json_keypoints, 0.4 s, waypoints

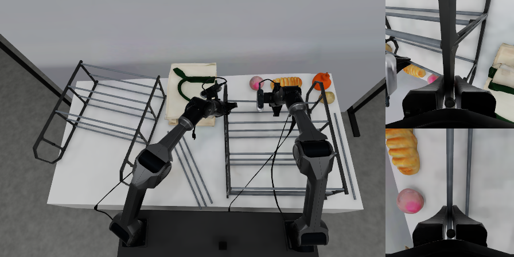R 552 -265 105, 37 5 -93, -93 3 -37, 7. L 476 -56 179, 35 -46 -82, 1 88 -48, 13. Camera 18 7 1084, 38 8 -92, 2 -100 -8
{"right": {"points": [507.5, -270.8, 216.2, 564.7, -265.2, 110.0, 539.3, -264.2, 99.9]}, "left": {"points": [433.7, -1.6, 276.7, 475.9, -41.8, 170.5, 475.6, -70.9, 186.6]}}

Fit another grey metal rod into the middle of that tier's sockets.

{"right": {"points": [503.3, -270.8, 215.1, 556.6, -265.1, 107.3, 538.0, -265.0, 100.0]}, "left": {"points": [434.5, 0.4, 275.7, 476.9, -43.9, 172.1, 476.7, -61.5, 181.5]}}
